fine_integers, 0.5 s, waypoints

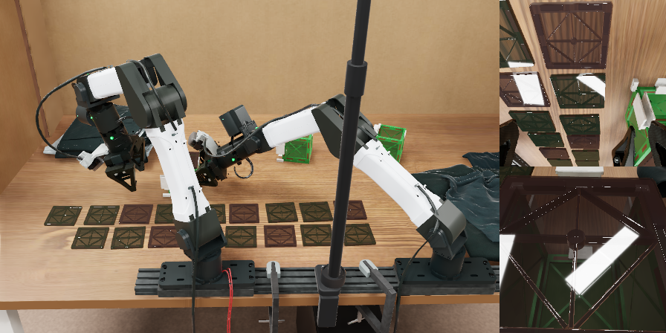R 362 308 45, 1 85 -52, 100 -1 1, 77. L 259 432 107, -4 -32 -95, 100 -5 -2, 91. Camera -862 171 862, 84 -1 -54, -1 -100 0
36194,30783,4485,-16053,-15998,-9122,7738,25880,43218,10740,21037,20161,-3669,9051

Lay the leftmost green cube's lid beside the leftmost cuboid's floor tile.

36197,30784,4486,-16054,-15996,-9139,6642,35555,33907,13092,20371,20325,-3502,9180
